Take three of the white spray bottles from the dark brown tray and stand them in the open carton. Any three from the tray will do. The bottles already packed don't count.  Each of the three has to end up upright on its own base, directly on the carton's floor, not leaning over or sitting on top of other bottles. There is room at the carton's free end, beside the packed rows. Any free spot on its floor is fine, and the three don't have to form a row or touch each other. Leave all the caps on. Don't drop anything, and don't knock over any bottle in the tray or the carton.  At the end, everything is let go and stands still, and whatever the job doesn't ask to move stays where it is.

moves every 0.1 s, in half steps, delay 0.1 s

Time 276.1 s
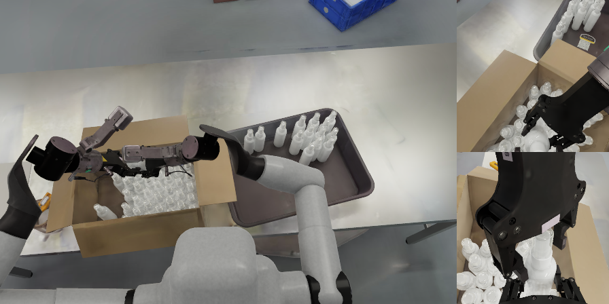C564 R431736353424564511491473596038e552727334 L431725350537586535571499429051e377676255

hold
hold
L500500500500498500460
L500500502500498500460
L500500500500500500461
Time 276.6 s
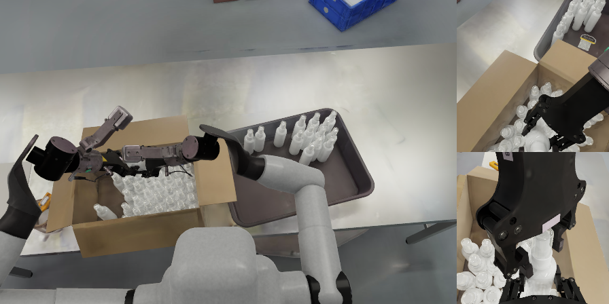C564 R431736354424564511491473596038e552727334 L431725350536586536571499429031e377676255

L500500500500500500479
L500500500500500500479
L500500500500500500479
R502498500500500500519
R504498499500500500519
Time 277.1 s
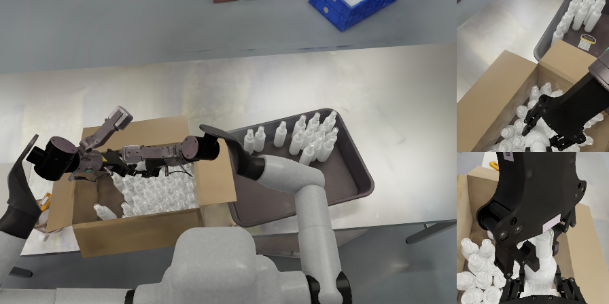C564 R431736353424564511491473596038e553727334 L431725350536586536571499429022e377677255

R531488502501502502516 L481500495500496502490
R553478503499502504500 L459500490500494502490
R590476521497512518500e596532481 L428498482498490501490
R613476533498520532500e622568457 L405498478495486503490
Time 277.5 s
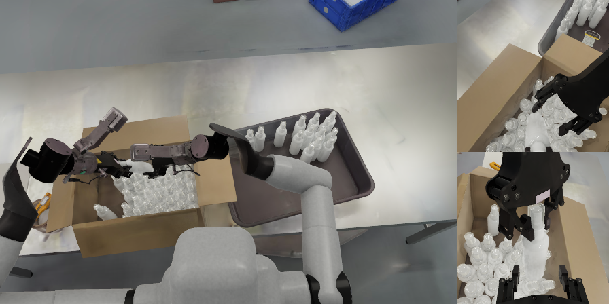C564 R438732354421560513494472596055e560730332 L424725349534587536573500431022e376678252

R626492547497530543500 L396498480495486503490
R622500550498534549500 L396502480495488505490e512486460
R613516550498536549500 L401510485492490506490e517472473
R605522551498538549500 L402516487492492508490
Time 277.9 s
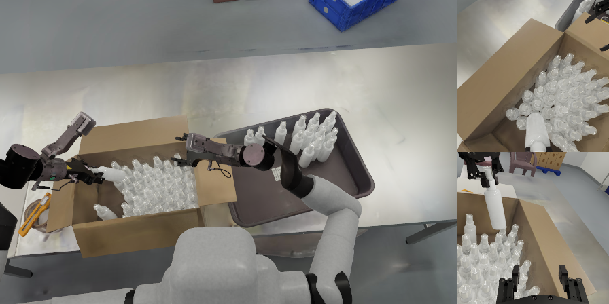C564 R462727364411532531523473593055e583748317 L404727344528590534578499437022e376679246

R601528550498540547500 L421528494489500510490
R601532550499542543500 L435536502487504511490
R604538545501546537500 L462550513484512513490
R605542541504550534500e498556378 L482558522482520514490
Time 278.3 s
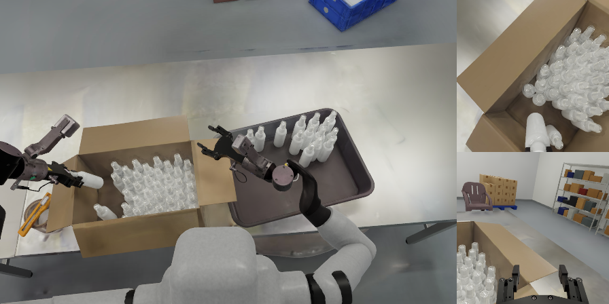C564 R483728375418499558557485581055e593763292 L389733344521594526577501436022e379674249

R608548532501554527500e485550383 L505574528482526514490
R610550524498556524500 L516584535483528516490e501508587
R609552511498558516500 L519586530486524515490e497522576
R609558503496560509500 L521582524489520510490
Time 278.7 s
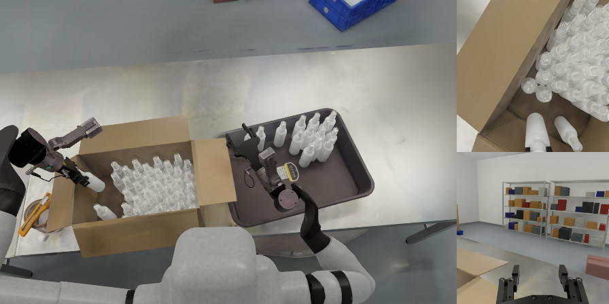C564 R507735383450483585586496550055e591772271 L389747350513598513564501423022e380673263

R606560490492560506500 L513574516492516508490
R602564481489560503500e446524422 L508568510492510506490
R600570474483558502500e438522428 L504558507495506503490e487536526
R604576473479558501500 L503550505e484540514
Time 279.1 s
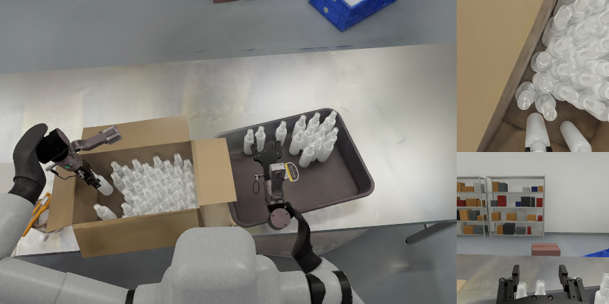C564 R533748380499488599600501501055e581777255 L392763353508600506555501417022e380677273

R603578475472554503500 L506542501
R602586479465550508500 L502534500500502500490
R595582485462540511500 L502524499
R581578492462530513500 L502516499e488524499
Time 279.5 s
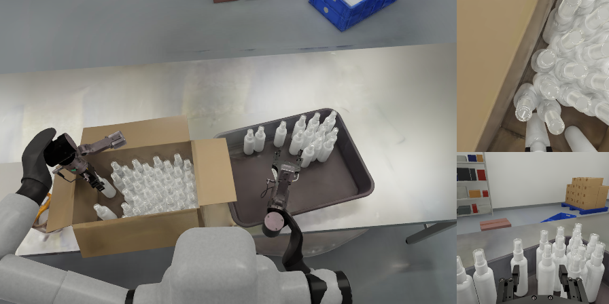C564 R552762376531508595595501469055e571779249 L392769354508600506555500417022e378682275

R565562496465518514500 L500506500e486526497
R549548500472510513500 L504502499
R535532501479506511500
R524524502483504508500
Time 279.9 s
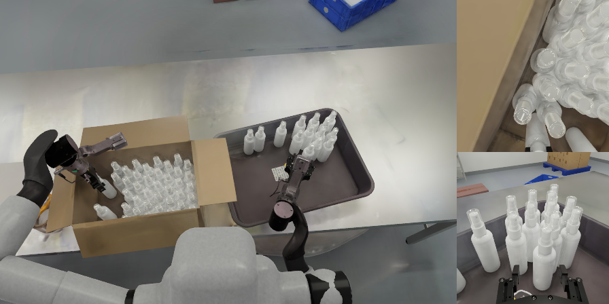C564 R564775376539533586591501458055e563781249 L392771354508600506555500416022e376685275

R514512502493502504500e503502513
R506504501e511500507
hold
R498504500
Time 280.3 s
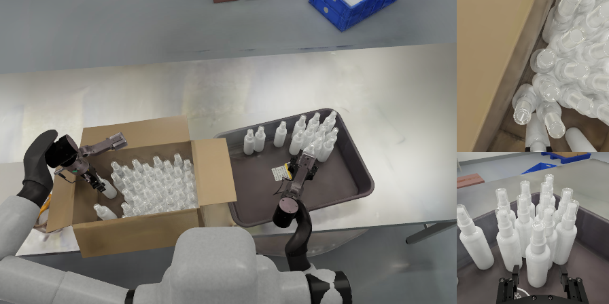C564 R566777376540538584590501457055e563782251 L392771354508599506555500416022e376685275

R498504500
R498504500
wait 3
R508514517 L500502500
R516526533 L500504500
R520522536 L500504502500500500514
R519518532 L500504502500500500514
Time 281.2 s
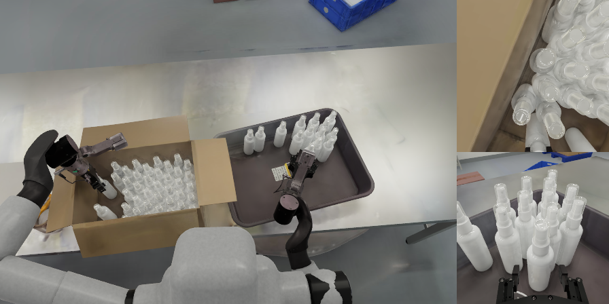C564 R568781380539539584590501457055e564782253 L392771354508599505555500416023e376685275

R515512522 L498486500500500500512e495508495
R511508515e518498517 L498468501e496502491
R506502508500500500460e517498513 L505436505503496497500
R501496502500500498460 L506412508505494495500
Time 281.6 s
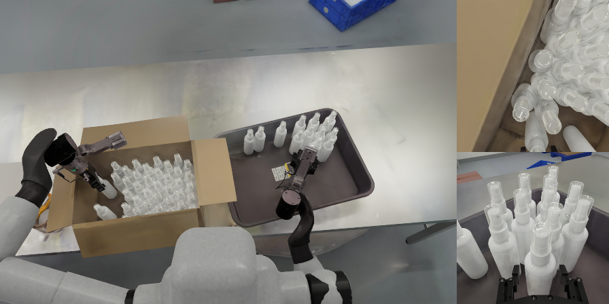C564 R570783384539539583590501457049e566782256 L393767353509599505555499416035e376685274

R500496500500500500460 L509410515510492492500
R500498500500500500462 L511420515511490488500
R500498500500500500463 L508456510506492493500
R500498500500500500463 L500486506e503490497
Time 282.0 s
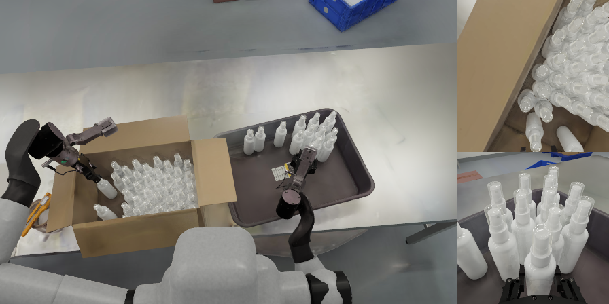C564 R570783384539539583590501457038e567782257 L395751355515598510559500420035e376682270

hold
L496498501
hold
hold
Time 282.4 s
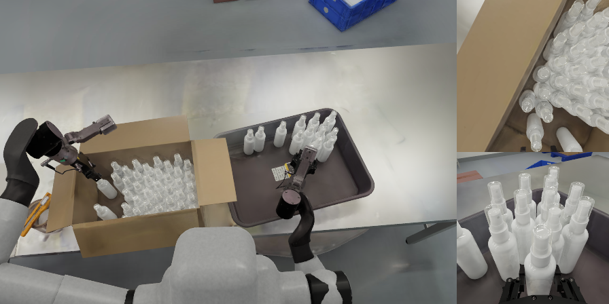C564 R570783384539539583590500457038e567781256 L395750355515598511560500420035e376682270

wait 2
R490488498502486499490 L509494498509498490516
R479478495504472499490 L520488495515496481516
R468462488507456496490 L531482491521492472510
R458450485511444497490 L537474491527490468500
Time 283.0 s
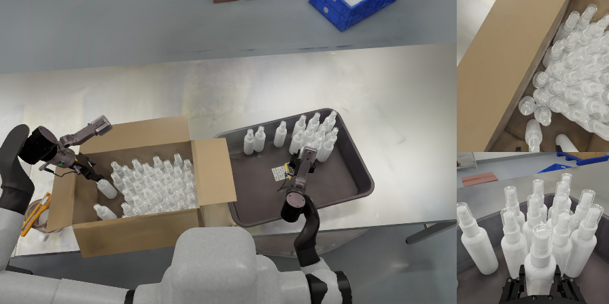C564 R566780384526537589596502471038e574779253 L397749355523596518562500422049e373687265

R456442485514440495490 L542470490527490466500
R454444484512440495490 L548466490529490466500e480606439
R448440487511440497490 L552462491528492470500
R445434490513442499490 L558460490525494473500
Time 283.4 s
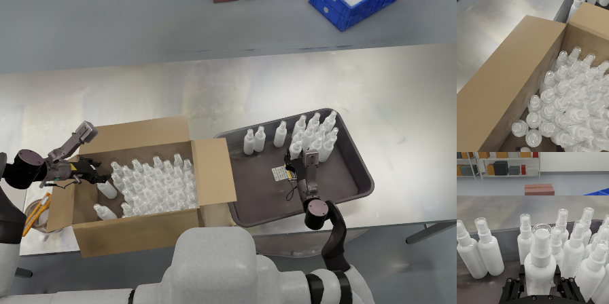C564 R552766381478527594597502522038e596767249 L406742352543581540569500427050e368707252

R436426494513442499490e556458531 L558458492517494482500
R426422498512440501490 L556458492512494486500
R416412505512444501490 L553460493505498497500
R410406512512450501490 L553462495500500502500
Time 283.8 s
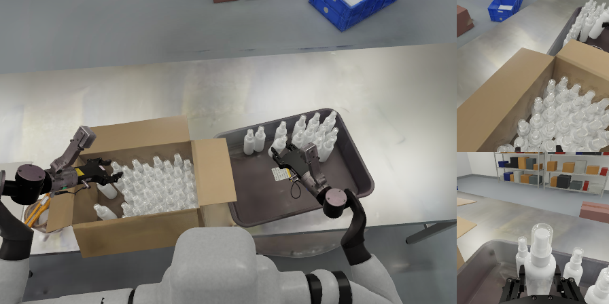C564 R537753379443520580582501558038e606759256 L416735351548573548572499430050e368717250

R397406515510458501490 L547468495493500511500
R396406521511466499490 L542472496488500515500
R391406524509474498490 L534478496485502519500
R390406528509484498490 L527482501484502521500
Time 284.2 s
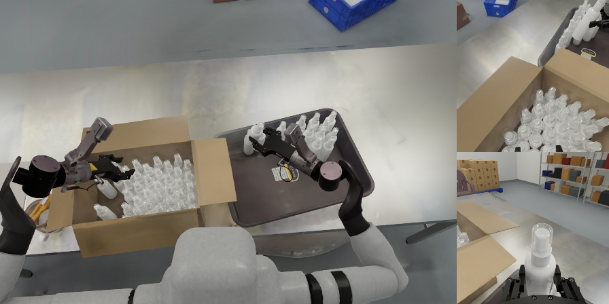C564 R514734383422517560560496580038e605755283 L428727350543579543571498430050e370697252

R381410523509486496490 L520486501487502517500
R377416522508486492490 L514490502490502514500e533416515
R371428512507482487490e411470624 L506496500494500507500e524446504
R365438503508478484490e411452614
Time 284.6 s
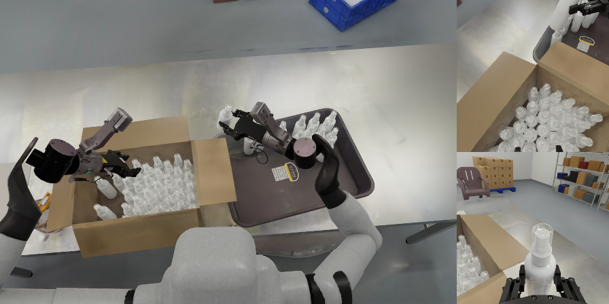C564 R492720386418519554553491584038e594753305 L431725350537585536570500429050e375681256

R370466483506472477490
R379490473507470471490
R393520458506466467490
R403544444504464460490
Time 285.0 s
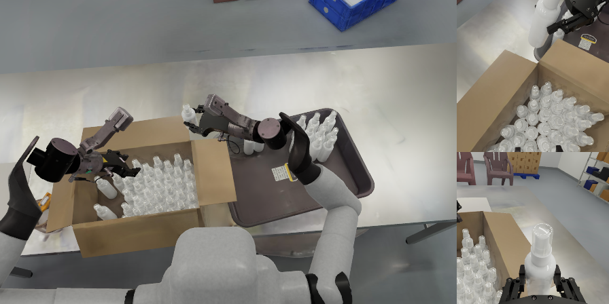C564 R467716382413532537532480593038e579741323 L431725350536586536571500429050e376679255

R409558436505466458490
R407560429504468460490
R413554430504476468490 Le505488497
R421544437504482476490 Le507488498
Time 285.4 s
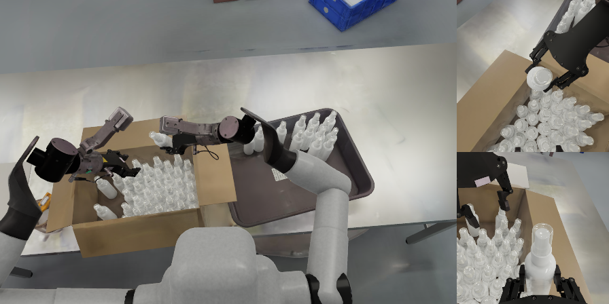C564 R447728367419556517502474597038e568727332 L431725350536586536571500429050e376679255

R436534444504488484490
R444526451502494490490
R457518464
R468514471e477496502
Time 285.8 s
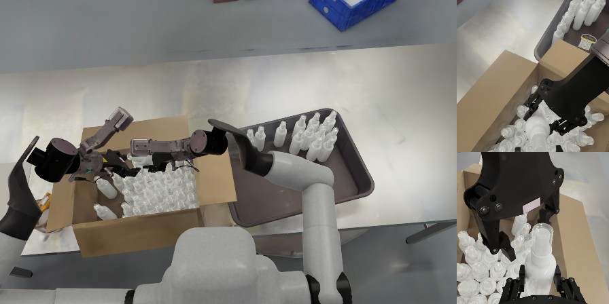C564 R435734356424563512492473596038e557724334 L431725350536586536571500429050e376677255

R485510488e493492502
R495504495
hold
hold
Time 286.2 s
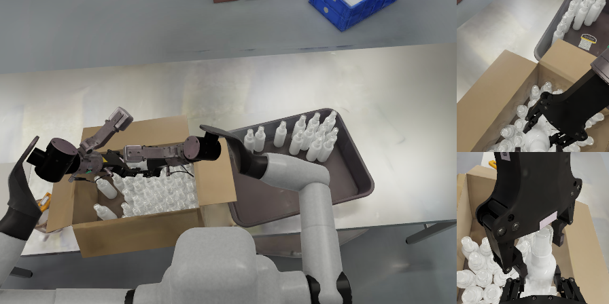C564 R432735354424564512492473596038e555724335 L431725350536586536571500429050e376677255

hold
L502496500500500500489
L503494503500500500489
L501496502500500500460
L502498500500500500460
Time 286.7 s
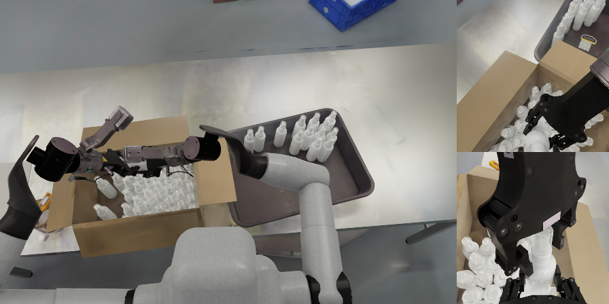C564 R432735353424564512492473596038e555724335 L431724350536586536571500430035e377677255

L502500499500500500472
L500500498500500500479
L500500498500500500479
L502500499500500500479
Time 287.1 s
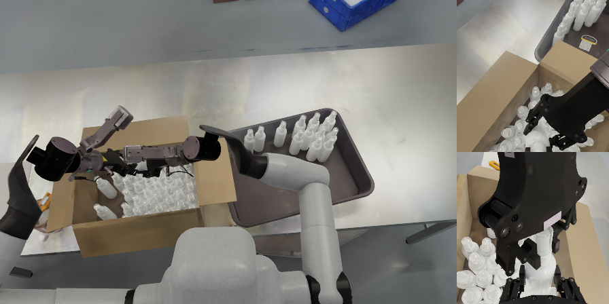C564 R432735353424564512492472596038e555723335 L431724350536586537571500430022e377676255

hold
hold
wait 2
R504500501500500500519
R506500501500500500519
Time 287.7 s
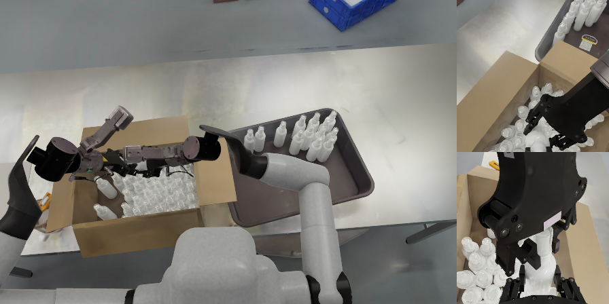C564 R432735353424564512492472596038e555723335 L431724350536586537571501430022e377677255

R525488500500500500516 L479500495498498500490
R546478499e545476501 L453498488498494500490
R567466503e565468498 L422496480500490502490
R581462506 L401494475500488502490
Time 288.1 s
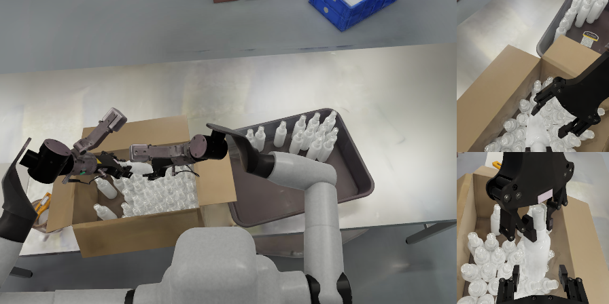C564 R438733353424564511491473596055e561721335 L425725348534587536572500431022e376679252

R575464505 L397498474498488501490e503506449
R565468504 L401504475495490503490e514484452
R549476502 L409516475492494508490
R536480503e537474491 L421526478489500510490
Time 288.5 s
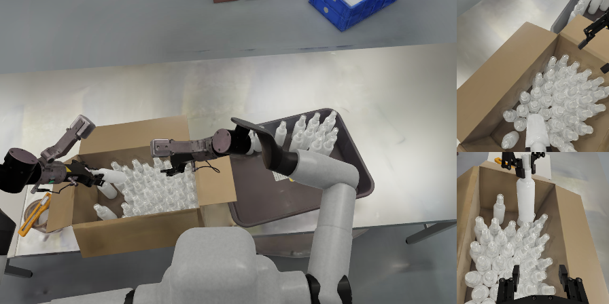C564 R451726353424564511491473596055e572717333 L406726342530589535576500435022e376680244

R520490501e524472494 L448544485486508515490
R509496504 L469556492483512516490
L502576499479520519490
L521590505478524523490
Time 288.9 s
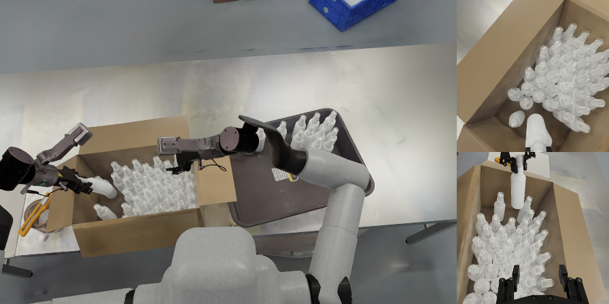C564 R455724353424564512492473596055e577713332 L397735340523594524571501430022e378676246

L528594505481524520490
Re509478496 L522592502483522516490e494514564
Re511472497 L514584502488516514490e487528552
R503500505 L516578500492510508490
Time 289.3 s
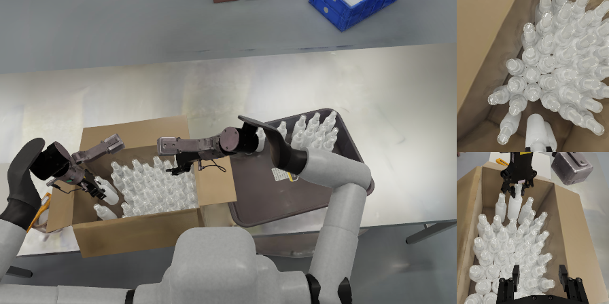C564 R455724353424563511492473596055e578712331 L401753341512599510559501419022e378674259

L509566498495506505490
L505556497495504503490
L502546500e484536514
Re509474496 L502538499e481540510
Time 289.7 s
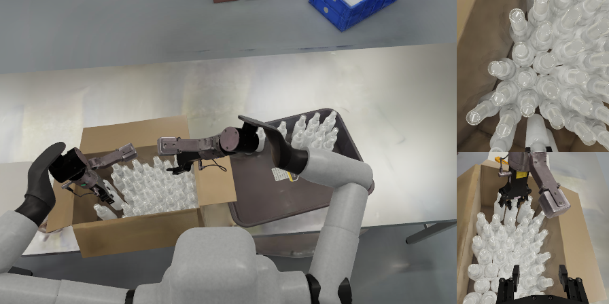C564 R455724353424564512492472596055e578710331 L403766342508599506555501417022e377678265

Re509472496 L505528497
R503500505 L500518500
L498508501
hold
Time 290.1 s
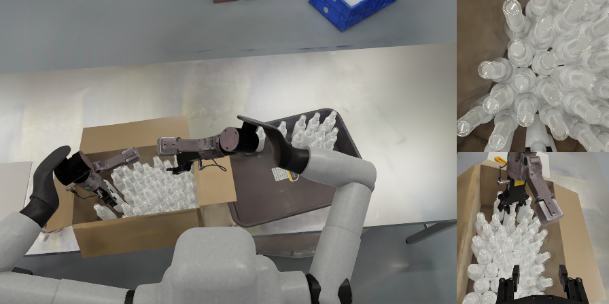C564 R455724353424564512492472596055e579708331 L403770341508599505555500416022e375683266

hold
hold
hold
L498502500
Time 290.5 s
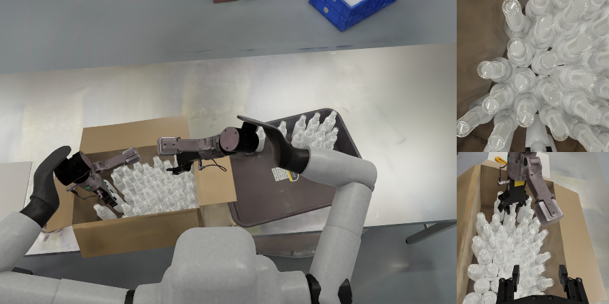C564 R455724353424564512492472596055e579707331 L403771341508600505555500416022e375683266

L498504500
L500504500500500500515
L500506500500500500515
L500488498500500500512e495510495
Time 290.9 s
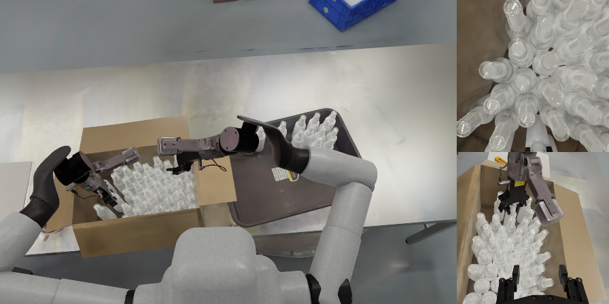C564 R455724353424564512492472596055e579707331 L403771342508599506555500417028e374683266

L500466498e496504491
L505432503503498497500
L505406505505496495500
L504386509508494492500
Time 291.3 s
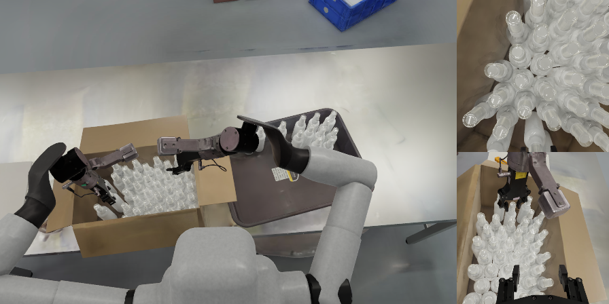C564 R455724353424564512492472596055e579707331 L404762341510599506556499417035e374683263

L506378510511494488500
L505394512511492488500
L506414510511492490500e517466475
L503454505505496495500e514472485
